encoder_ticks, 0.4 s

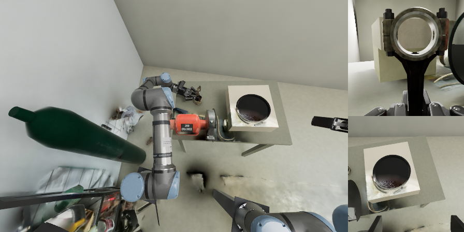R joints -71 -53 -112 -79 81 17, 370 -338 605, 47 0 -88, 0 -100 0, 87. L joints -72 -169 -48 -135 29 173, 701 124 82, -18 -98 -7, -98 18 0, 21. Camera 114 26 1060, 35 23 -91, 27 -95 -13
1238,1442,775,1155,2970,2237,87,1229,127,1498,516,2375,4012,21

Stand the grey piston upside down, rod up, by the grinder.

1238,1442,775,1155,2970,2237,87,1229,115,1510,514,2379,4013,46
